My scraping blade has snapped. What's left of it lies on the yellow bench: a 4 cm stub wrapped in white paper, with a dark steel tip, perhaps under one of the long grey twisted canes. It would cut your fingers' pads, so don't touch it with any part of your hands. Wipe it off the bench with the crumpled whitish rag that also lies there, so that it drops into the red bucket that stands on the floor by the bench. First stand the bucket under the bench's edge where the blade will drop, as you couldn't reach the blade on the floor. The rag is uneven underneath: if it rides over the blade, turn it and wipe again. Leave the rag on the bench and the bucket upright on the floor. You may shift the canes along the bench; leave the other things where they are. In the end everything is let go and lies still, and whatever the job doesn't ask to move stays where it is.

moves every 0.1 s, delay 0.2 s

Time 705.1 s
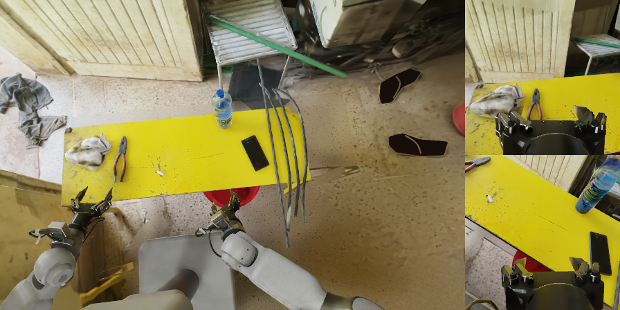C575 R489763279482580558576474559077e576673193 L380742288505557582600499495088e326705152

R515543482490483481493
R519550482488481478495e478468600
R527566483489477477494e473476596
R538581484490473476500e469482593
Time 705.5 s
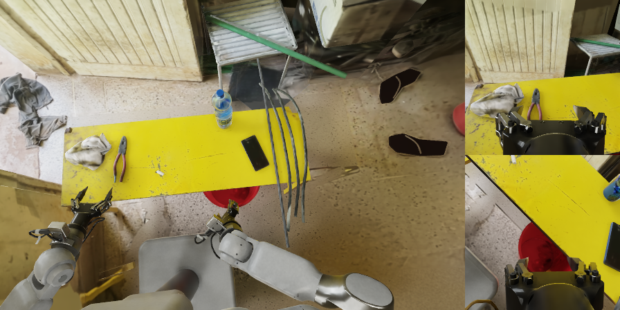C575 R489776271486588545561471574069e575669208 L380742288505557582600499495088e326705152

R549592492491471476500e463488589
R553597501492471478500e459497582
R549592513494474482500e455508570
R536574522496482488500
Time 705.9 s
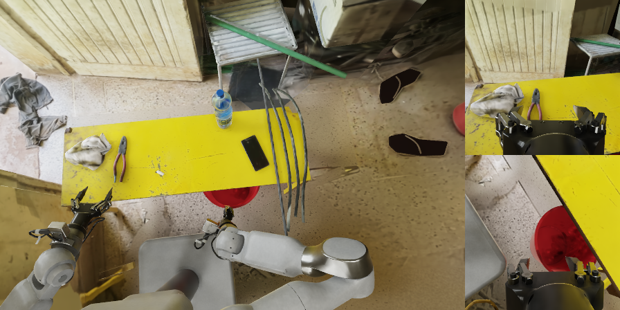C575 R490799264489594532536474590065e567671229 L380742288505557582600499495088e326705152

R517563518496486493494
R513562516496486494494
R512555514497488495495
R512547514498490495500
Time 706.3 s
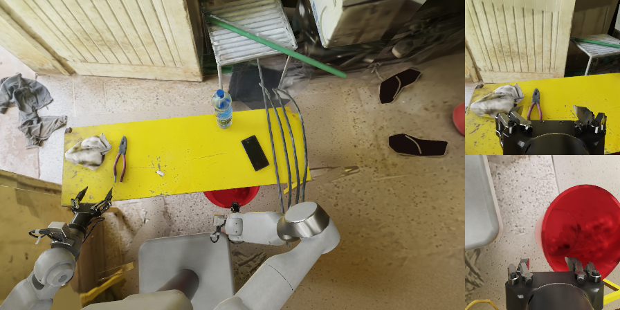C575 R500826269495597523509477597063e552677249 L380742288505557582600499495088e326705152

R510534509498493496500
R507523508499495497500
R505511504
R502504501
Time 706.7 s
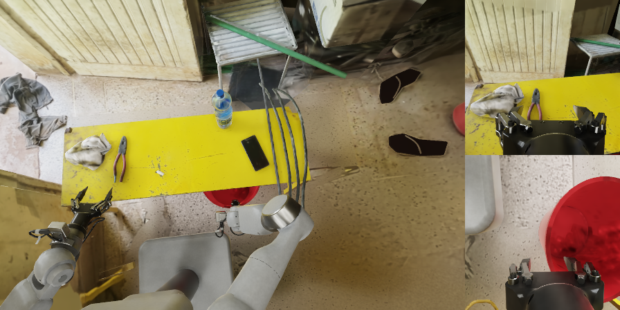C575 R503846274498598518492482598059e539688256 L380742288505557582600499495088e326705152

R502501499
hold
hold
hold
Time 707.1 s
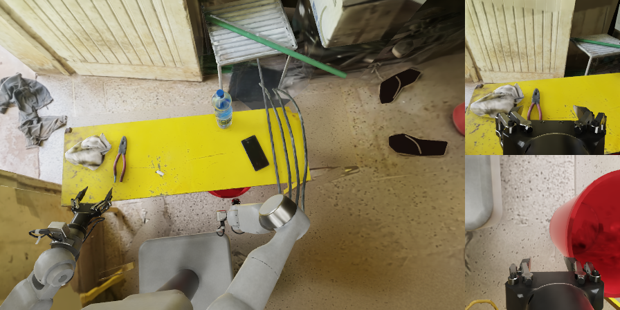C575 R504848275499598518490482598059e537689256 L380742288505557582600499495088e326705152

R493507511501500500500
R486514523503500501500
R481516531505501501500
R490510521503501500500
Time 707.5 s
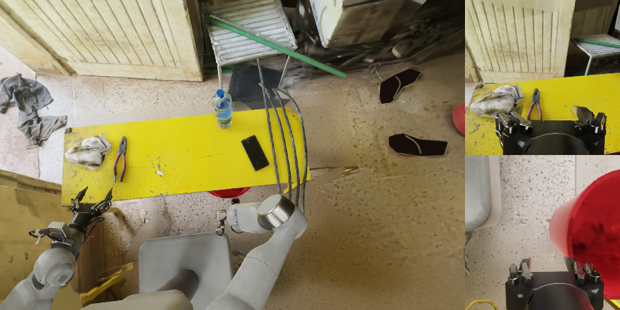C575 R502850277498598519490481598059e535691257 L380742288505557582600499495088e326705152

R492515517502500500490
R493524519502500500490
R493521516502500500493
R500519513502501499490
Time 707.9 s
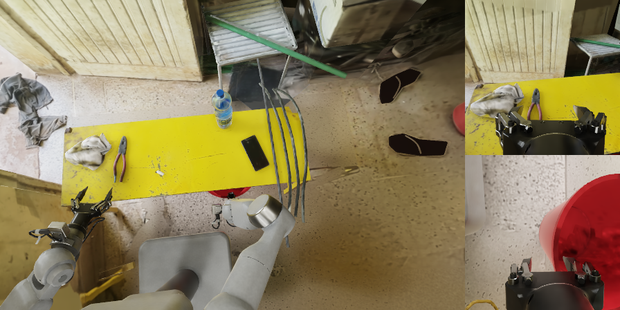C575 R497857285497597522490478597054e528698257 L380742288505557582600499495088e326705152

R502520509501501500492
R500520506500501500494
R502513507
R500504506501500500460
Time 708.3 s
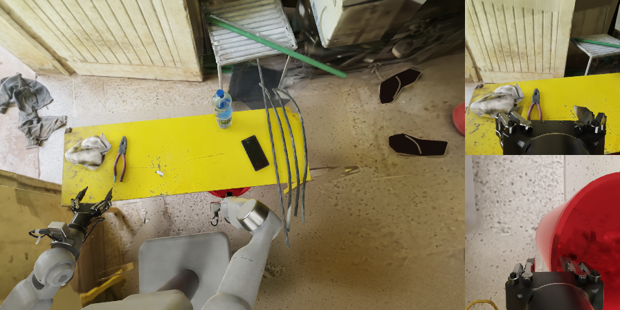C575 R495865289497597523490476597043e520706255 L380742288505557582600499495088e326705152

R500500503501500500460
R500500501500500500470
R500501499500500500485
R500500499500500500485
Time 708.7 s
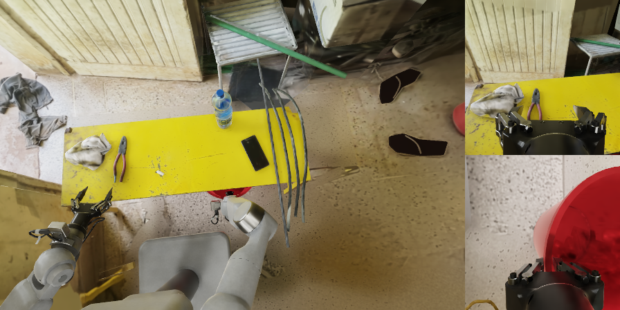C575 R496867291498597524490476597016e518708253 L380742288505557582600499495088e326705152

R500500498500500500485
R500494497
R500488496
R499483500
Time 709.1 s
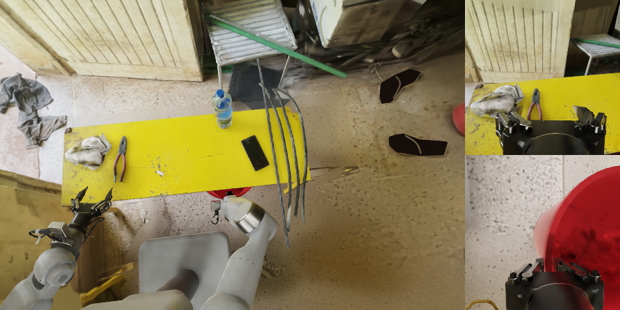C575 R496867290498597524490476597016e519708254 L380742288505557582600499495088e326705152

R497482503
R497488503
R497495504
R499497506
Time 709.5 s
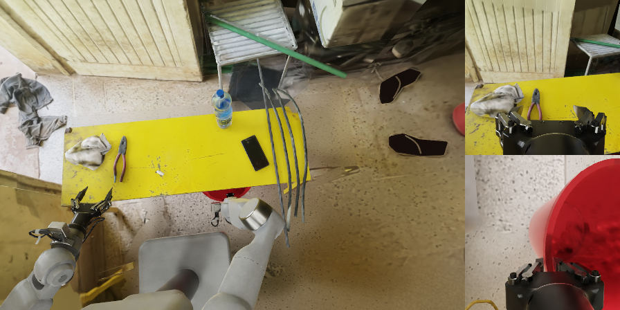C575 R496862287498597523490477597017e523703255 L380742288505557582600499495088e326705152

R499497507
R499497507
R499497507
R499498506
R500498504
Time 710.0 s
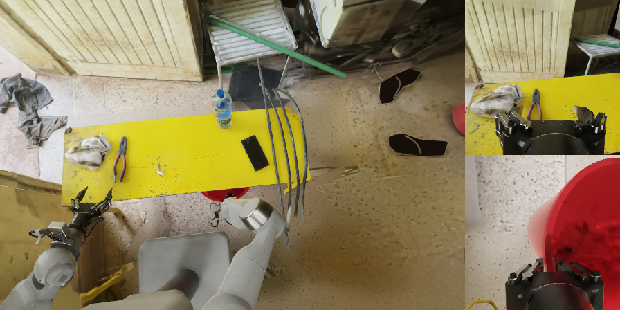C575 R496862287498597523490477597017e523703256 L380742288505557582600499495088e326705152

R500499502
R500499502
hold
hold
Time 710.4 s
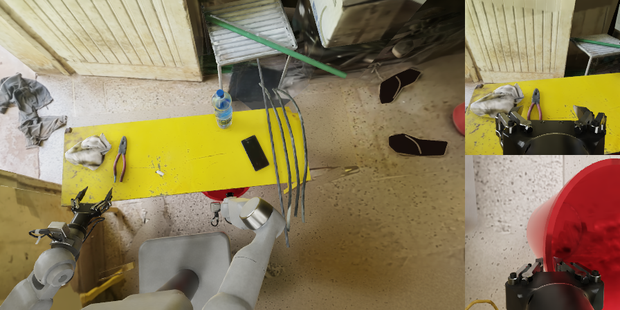C575 R496862288498597524490476597017e523702256 L380742288505557582600499495088e326705152

R497496495
R495493488500499500490
R485491479499496501490
R476491472499494501490
R461494471499492501490
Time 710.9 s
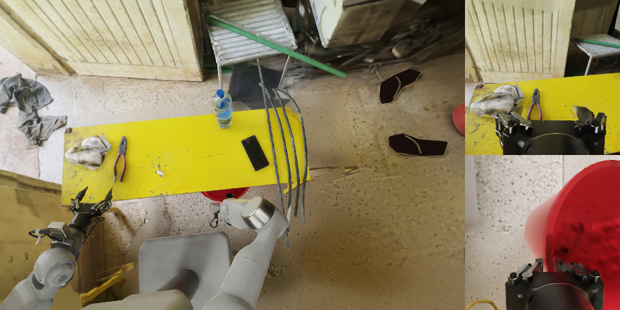C575 R495859286498597525489475596018e524701256 L380742288505557582600499495088e326705152

R451499472499490500490
R445500475499489501490
R446500474499490501490
R449501472499490500490
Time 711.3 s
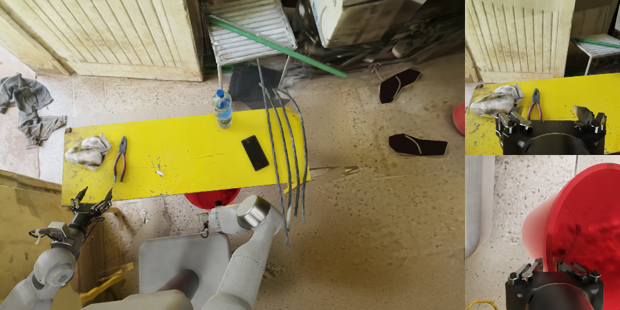C575 R483857278496597524480475595019e521701258 L380742288505557582600499495088e326705152

R449502472499490500490
R449502472499490501490
R449501472499490501490
R459507476499491500490
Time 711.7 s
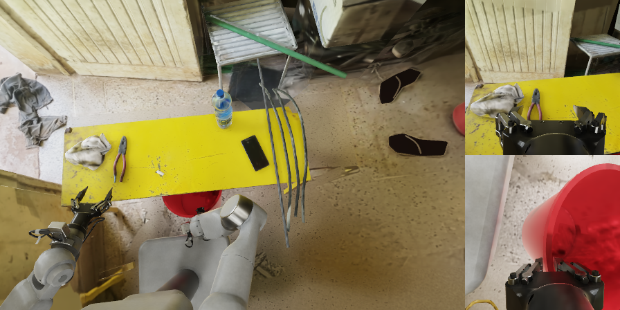C575 R458857269492597524465475590019e508705259 L380742288505557582600499495088e326705152

R467514480499493500490
R482517487499496499490
R490518490
R495516494e495515486
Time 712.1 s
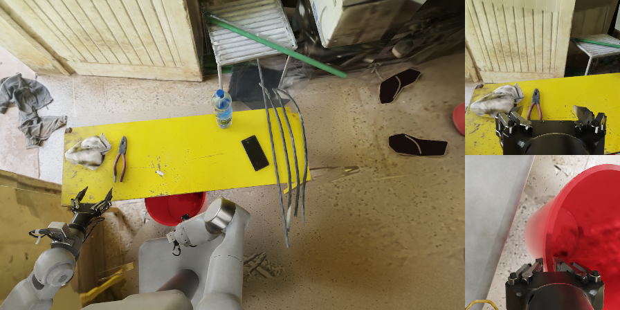C575 R442860262489597522456475586017e497710257 L380742288505557582600499495088e326705152

R497515494e498514486
R498511494
R498508494
R495505493
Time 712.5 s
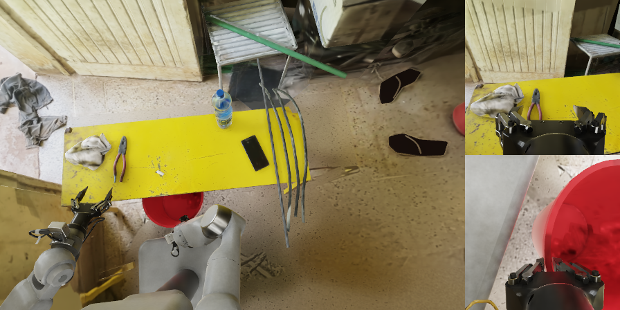C575 R440865261489597522455476586015e494715253 L380742288505557582600499495088e326705152

R495503492
R495503491
R495503491
R495503491
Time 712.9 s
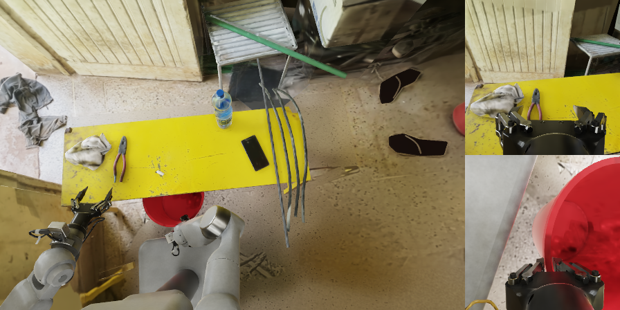C575 R441866262490597522455476586015e494715253 L380742288505557582600499495088e326705152

R495503491
R495503491
R495503491
R497501495499500501514
R500499500499500501513
R501500499499500501532
R503501496499500500525
R501502493498499500516
R501502492
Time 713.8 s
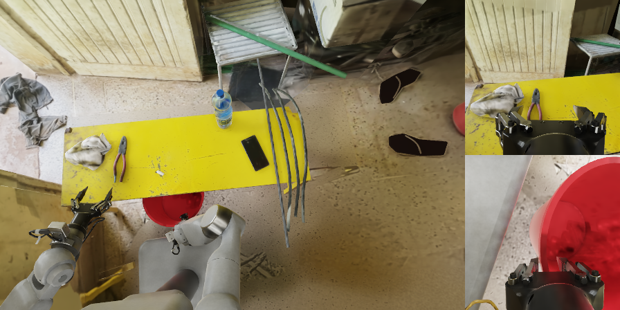C575 R440866264489597523456474586032e494715253 L380742288505557582600499495088e326705152

R502502493
R503503491
R502503492
R502490494
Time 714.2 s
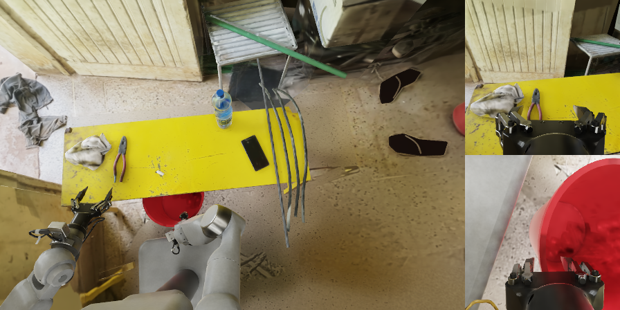C575 R440865264488597523455474586048e494715253 L380742288505557582600499495088e326705152

R502477496
R502460496
R501450493
R505443489500504501505e534470517
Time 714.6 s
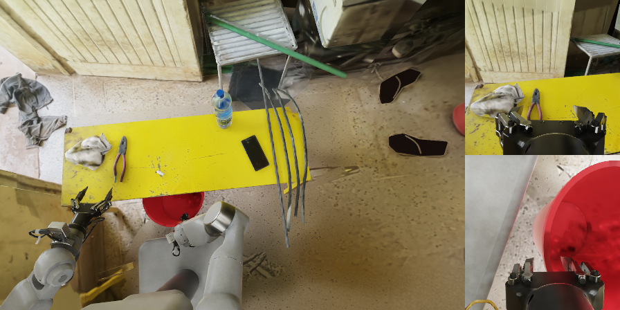C575 R442860261489597522455476586048e498710257 L380742288505557582600499495088e326705152

R511439486500508502505e516456527
R516440482500510503507
R521441485501509503500
R527444483500510502506
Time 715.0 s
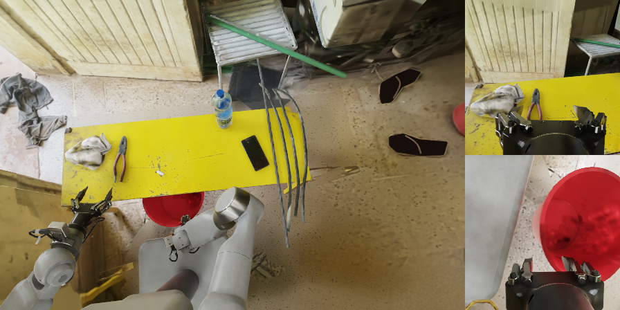C575 R447837258490597524464474590052e508696265 L380742288505557582600499495088e326705152

R528444485500511502500e524459510
R528444489501511502505e531461504
R531445492501512503500
R533447496501514504506
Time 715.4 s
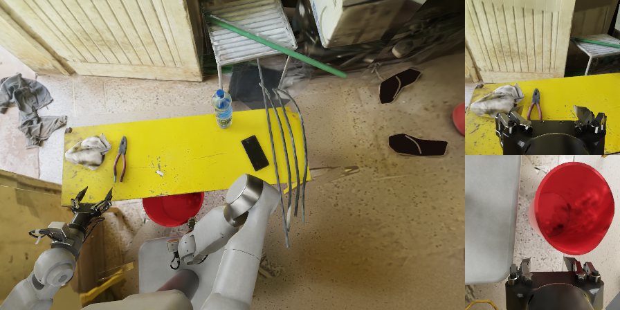C575 R458814254492596528481471594059e518678271 L380742288505557582600499495088e326705152

R535448500502515504500e544458487
R535450505502516504506e539452484
R537451509503515504500
R533458510503513503500
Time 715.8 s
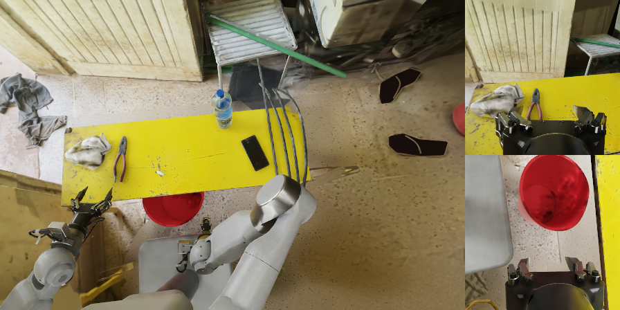C575 R471795253493595532500468595064e535665267 L380742288505557582600499495088e326705152

R528464508502512503500e528457475
R520474508502508503500e511462486
R515482506501505501500
R507492502
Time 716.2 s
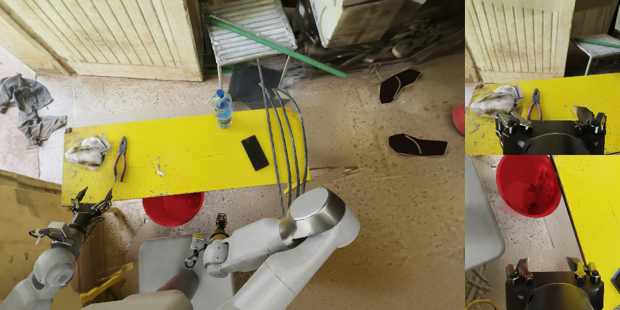C575 R487776258496593537522465591067e551645255 L380742288505557582600499495088e326705152

R501497501e498495501
Re496497503
hold
hold
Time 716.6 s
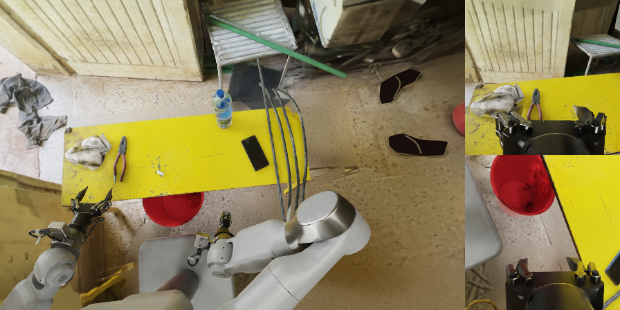C575 R489773258497593537526465590067e553639253 L380742288505557582600499495088e326705152

hold
L497503505498504503500
L494506511495507506500
L486509520492511510500e469477541
L484511526491514511500e458460555
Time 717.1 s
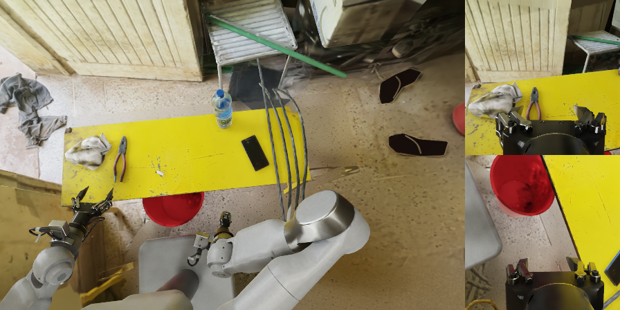C575 R489773259497593537525465590067e552639253 L380743289507559580600501491088e323703156

L477513531490516515500
L478515532488517516500
L475514534488518517500e474423576
L473516534487519518500e486419578
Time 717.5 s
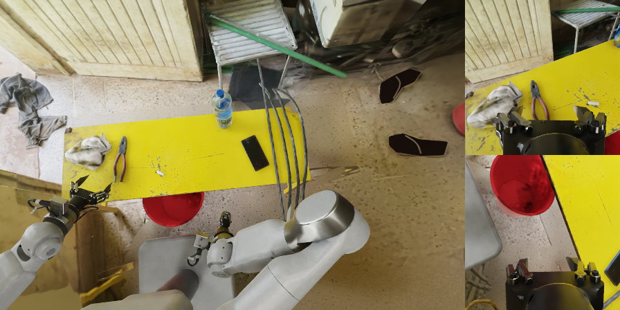C575 R489773259497593537525465590067e552639253 L376749298513572569594513468088e310688177

L465518538485521520500e497413583
L456519542484523523500e511403592
L448518547483525526500e523409593
L439516551482526529500e534417592
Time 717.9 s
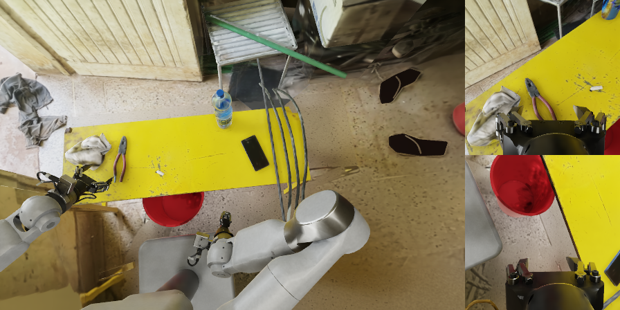C575 R489773259497593537525465590067e552639253 L376754306516580558584519450088e305671198

L433511553484524529500e545430586
L443505551488519525500e550452570
L464511539489517519500
L474515534488517516500
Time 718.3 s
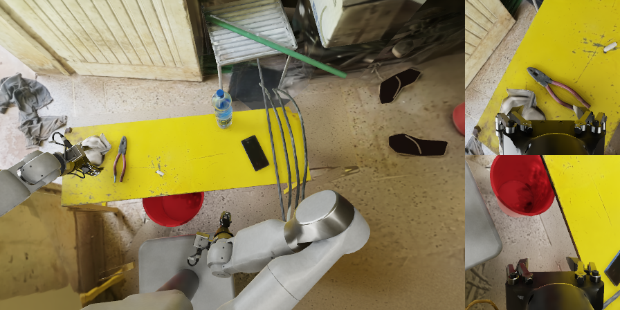C575 R489773259497593537525465590067e552639253 L362763322505595532551525418088e319645232

L474514534488517516500
L475515534489517516500
L477514529490515514500
L480512525492512512500e547525527
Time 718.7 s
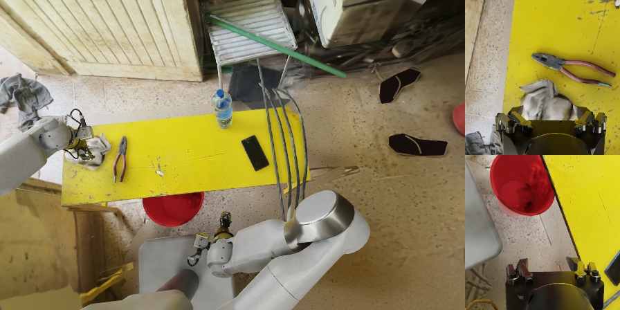C575 R489773259497593537525465590067e552639253 L353769335489598515521517404088e341642253

L484508519495508509500
L488506513496506507500
L493503506498503503500
L498501503
